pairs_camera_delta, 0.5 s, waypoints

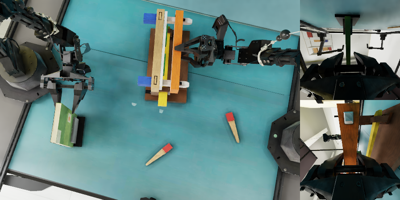R 85 -150 904, -100 -8 2, 0 24 97, 44. L -251 28 880, -5 100 3, 100 5 -1, 38. Camera 979, 0 -23 -97

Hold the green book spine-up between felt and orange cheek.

R: grip=-44 | L: position x=-2 y=+11 z=+1 rotation rx=+0.1 ry=+0.2 rz=+0.8 grip=+1
